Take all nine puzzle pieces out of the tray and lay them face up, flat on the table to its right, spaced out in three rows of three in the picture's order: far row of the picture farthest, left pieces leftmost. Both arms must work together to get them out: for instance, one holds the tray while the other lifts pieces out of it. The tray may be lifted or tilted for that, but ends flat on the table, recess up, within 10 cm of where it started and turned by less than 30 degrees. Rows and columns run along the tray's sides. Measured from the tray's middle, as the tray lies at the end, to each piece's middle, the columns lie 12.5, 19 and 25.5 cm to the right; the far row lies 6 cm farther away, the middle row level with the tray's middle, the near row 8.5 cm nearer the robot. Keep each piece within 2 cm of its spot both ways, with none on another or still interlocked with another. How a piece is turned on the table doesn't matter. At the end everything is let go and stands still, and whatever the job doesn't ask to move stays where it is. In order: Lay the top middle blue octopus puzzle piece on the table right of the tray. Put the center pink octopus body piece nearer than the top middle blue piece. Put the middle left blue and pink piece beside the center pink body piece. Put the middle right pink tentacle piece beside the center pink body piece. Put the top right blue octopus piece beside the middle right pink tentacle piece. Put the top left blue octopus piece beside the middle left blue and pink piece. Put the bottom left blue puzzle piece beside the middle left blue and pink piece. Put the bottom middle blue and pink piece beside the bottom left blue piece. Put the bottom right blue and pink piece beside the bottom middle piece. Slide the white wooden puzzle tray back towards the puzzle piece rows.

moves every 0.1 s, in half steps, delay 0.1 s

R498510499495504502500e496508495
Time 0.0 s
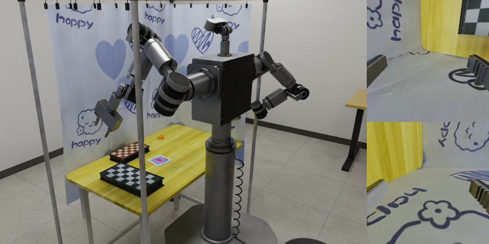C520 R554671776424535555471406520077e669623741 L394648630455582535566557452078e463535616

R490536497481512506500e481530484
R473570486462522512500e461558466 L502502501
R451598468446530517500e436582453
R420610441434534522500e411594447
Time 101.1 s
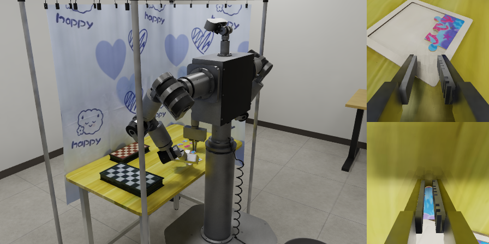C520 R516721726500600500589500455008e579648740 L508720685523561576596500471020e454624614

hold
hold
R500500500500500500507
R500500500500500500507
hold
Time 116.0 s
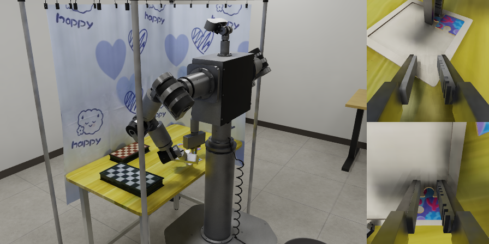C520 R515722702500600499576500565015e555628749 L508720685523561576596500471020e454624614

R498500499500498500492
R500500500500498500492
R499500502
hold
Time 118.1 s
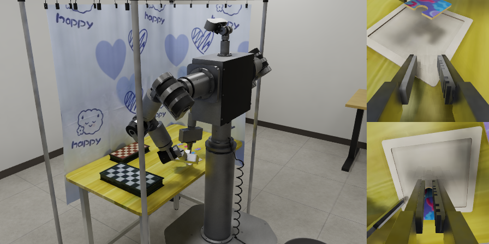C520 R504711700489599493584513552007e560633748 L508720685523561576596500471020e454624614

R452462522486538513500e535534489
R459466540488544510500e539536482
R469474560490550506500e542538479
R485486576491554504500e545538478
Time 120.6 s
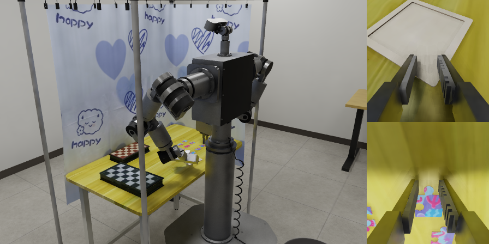C520 R535721754499600500566500425019e594655730 L508720685523561576596500471020e453623614

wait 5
L498486495e490490502
L492456485500506500500e467462508
L489432478500510500500e452442509
L489442483502508501500e462450507
L492476494e485478503
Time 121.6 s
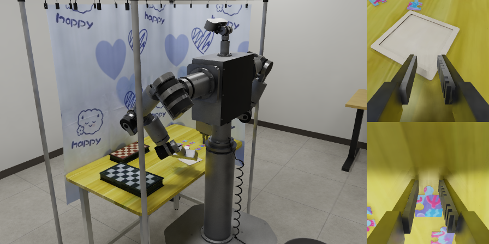C520 R535721754499600500566500425019e594655730 L507710681527561575594500466020e447616615

L497496501
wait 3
R494498499e496498503
R475490492500500504500e490498506
R450480483502498510500e486496510
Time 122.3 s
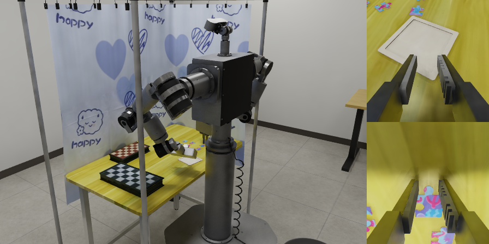C520 R534721753499600500566500425019e593655730 L506709680527561575594500466020e446614615

R429472472502496514500e476492515
R415464460500496518500e470490518
R407456445497496519500e464486522
R405450430497494519500e460484524
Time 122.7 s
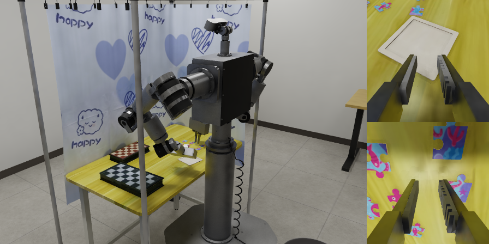C520 R518714745488599499567508426019e588653733 L506709680527561575594500466020e446614615

R409450419497492519500e458480525
R420454407496492516500e456478524
R436458394494492512500e454474523
R455468391494490508500e454472523
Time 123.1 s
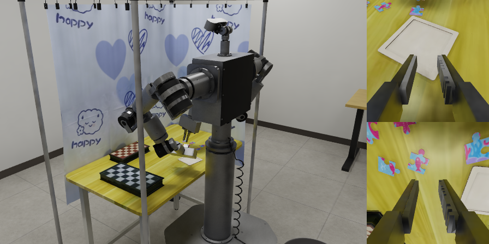C520 R498702723474596494569514429019e578648739 L506709680527561575594500466020e446614615

R478482391494490503500e455470522
R499494398494492499500e458470521
R519508406495494493500e458468516
R535522424499498488500e459468515
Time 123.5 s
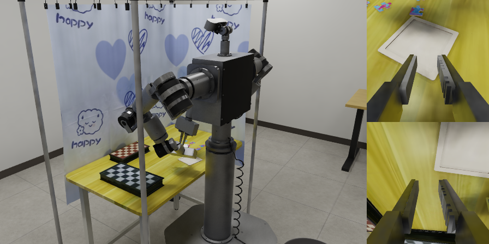C520 R496700702474596488572511432019e569642742 L506709680527561575594500466020e446614615

R549532440501500485500e463468515
R560538459504502484500e468470513
R563542479507504483500e471472512
R565546493507506481500e475474509
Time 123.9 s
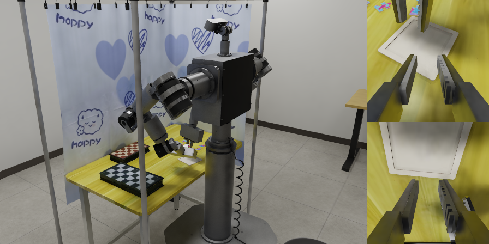C520 R509709690487599491572503431019e561635745 L506709680527561575594500466020e446614615

R563542504508508484500e478478507
R557536512509508487500e483482507
R544530516508506489500e485484503
R531522514507504490500e490488502
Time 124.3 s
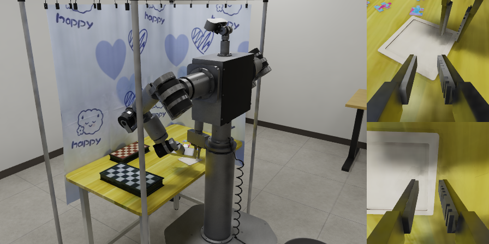C520 R520716691496600496568500427019e557631747 L506709680527561575594500466020e446614615

R518512509505504496500e495494502
R505502503e499498502
hold
hold
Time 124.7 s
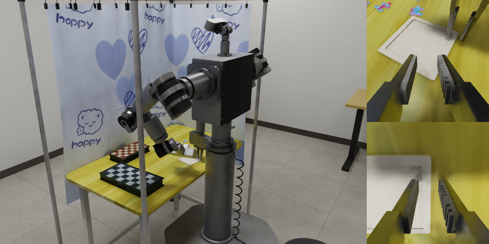C520 R523718693499600499566500425019e555630747 L506709680527561575594500466020e446614615

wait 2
R501510503
R502522505499498497500
R499518502
R498510495
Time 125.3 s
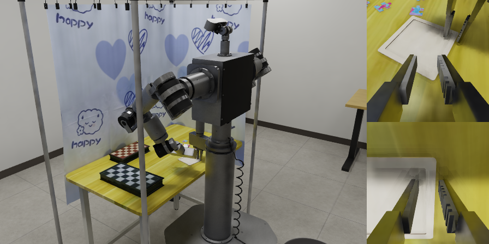C520 R523721694500600499566499425019e556630746 L506709680527561575594500466020e446614615

R497506496
R498504499
hold
hold
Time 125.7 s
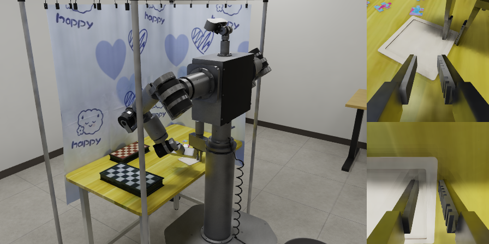C520 R522722693500600499566499425019e556631746 L506709680527561575594500466020e446614615

R500500500500500500489
R500500500500500500489
R501500498500500500494
hold
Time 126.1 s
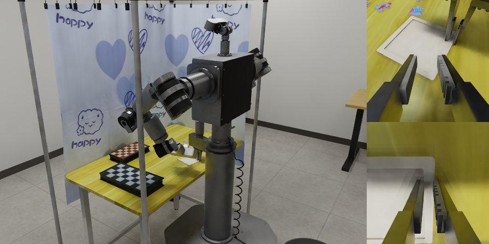C520 R522722693500600499567499426009e556631746 L506709680527561575594500466020e446614615

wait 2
R500498504
R499494506
R489494503
R482498500500496500500
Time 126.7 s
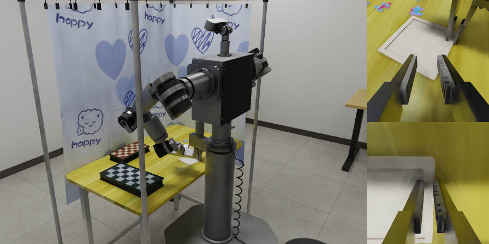C520 R523722694501600499567499426009e555630746 L506709680527561575594500466020e446614615

R477500501500494500500
R475500505500494500500
R474498507499492502500
R474498507499492502500
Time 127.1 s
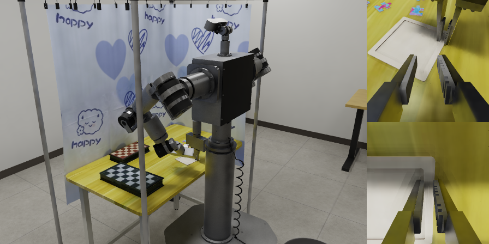C520 R518722695501600499570499429009e553629744 L506709680527561575594500466020e446614615

R473498509500494500500
R473498509500494500500
R473500509500492500500
R485500503
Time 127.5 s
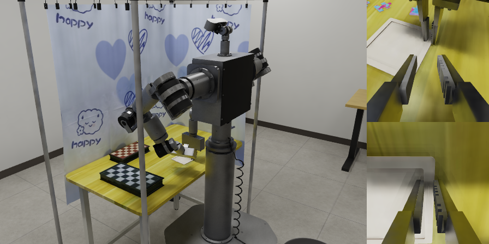C520 R512722697500600499574499433009e551627743 L506709680527561575594500466020e446614615

R487498504500496500500
R477500509500494500500e498502490
R474500511500494500500e499502488
R476498508500494500500
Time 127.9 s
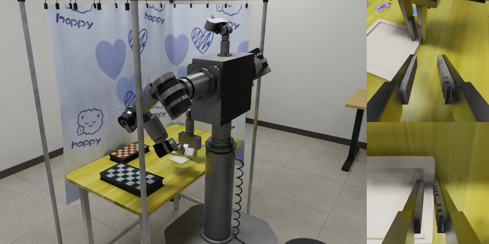C520 R507722699500600499577499437009e550626741 L506709680527561575594500466020e446614615

R481498506500494500500
R483500507500494500500
R478500511500494500500
R477498510500492500500
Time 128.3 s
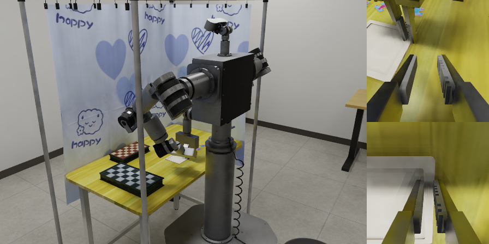C520 R503722701501600499581499441009e549625739 L506709680527561575594500466020e446614615

R476500512500492500500
R477500510500494500500
R479498510500496500500
R482498509500494500500
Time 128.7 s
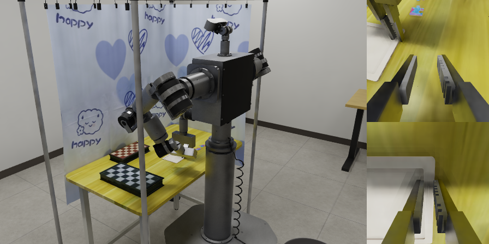C520 R498722704501600500584499445009e547623736 L506709680527561575594500466020e446614615

R485500508
R487500507499496502500
R487498507
R493500505
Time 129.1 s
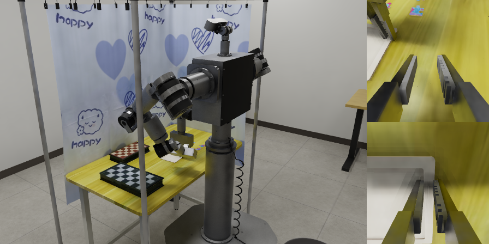C520 R495722706500600499586499448009e546623734 L506709680527561575594500466020e446614615

hold
hold
R501500498498498499507
R500500500500498500507
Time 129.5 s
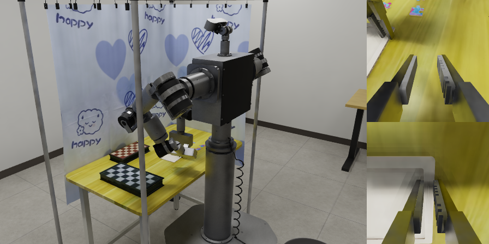C520 R495722706500600499586499449013e546622734 L506709680527561575594500466020e446614615

hold
hold
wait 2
R501494503
R502488505
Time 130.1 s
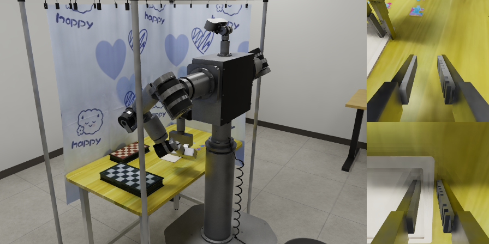C520 R495721705500600499586499450015e546622735 L506709680527561575594500466020e446614615

R502480505500500500540
R501474503500500500540
R499472502500500500540e501498512
R499476502500500500522e503502508
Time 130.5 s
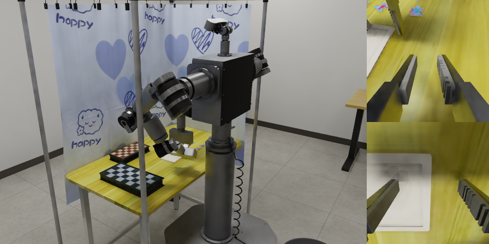C520 R494716706500600499586500450073e546621738 L506709680527561575594500466020e446614615

R500490500501500498505
hold
hold
hold
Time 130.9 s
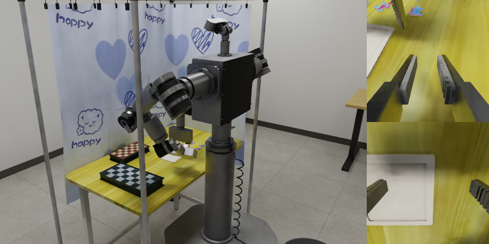C520 R494715706500600499586499449078e546621739 L506709680527561575594500466020e446614615

hold
R510502498e503506506
R535504489500498496500e514516512
R562504480499494493500e526530516
R578498475499494493500e538542522
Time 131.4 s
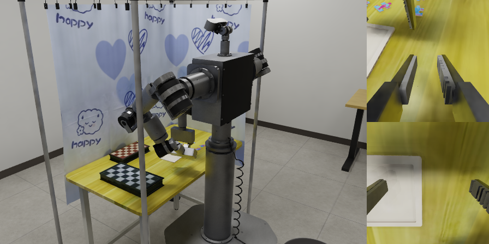C520 R500715704502600499587497451078e548623740 L506709680527561575594500466020e446614615

R581490479500496496500e545548521
R571482485e551548520
R560476493501502503500e553546516
R546472502501506507500e551540515
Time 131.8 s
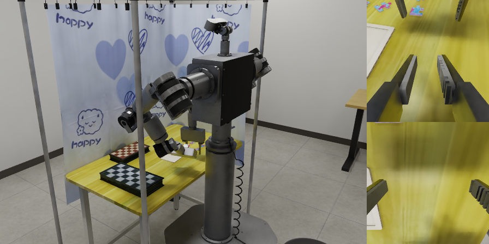C520 R516711700504600499588496453078e558633745 L506709680527561575594500466020e446614615

R532476508501506507500e543530513
R519486507e526516507
R508494502e510506503
hold
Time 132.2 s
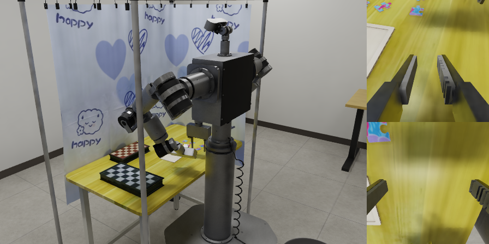C520 R522707701501600499587499450078e565638747 L506709680527561575594500466020e446614615

hold
hold
hold
L500500500500500500540
L500500500500500500540
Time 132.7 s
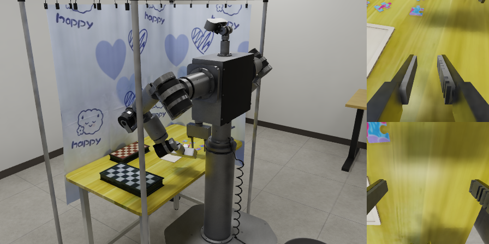C520 R522707701501600499587499450078e565638747 L506709680527561575594500466030e446614615

L500500500500500500537
L500500500500500500518
hold
hold
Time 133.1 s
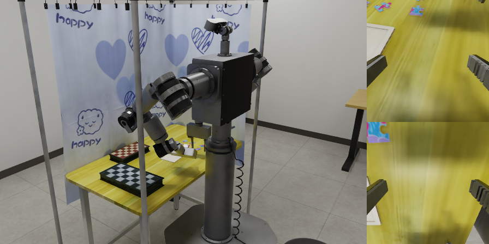C520 R522707701501600499587499450078e565638747 L506709680527561575594500466078e446614615

hold
hold
hold
hold
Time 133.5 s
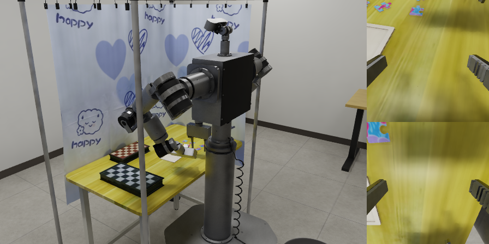C520 R522707701501600499587499450078e565638747 L506709680527561575594500466078e446614615

hold
hold
hold
hold
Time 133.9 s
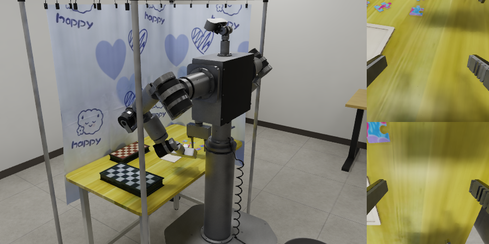C520 R522707701501600499587499450078e565638747 L506709680527561575594500466078e446614615

hold
hold
hold
hold
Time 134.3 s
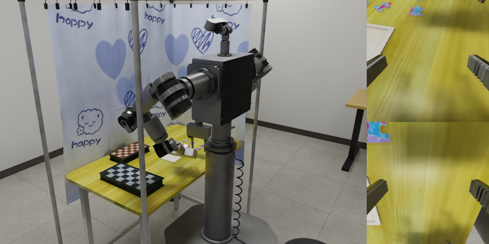C520 R522707701501600499587499450078e565638747 L506709680527561575594500466078e446614615

done
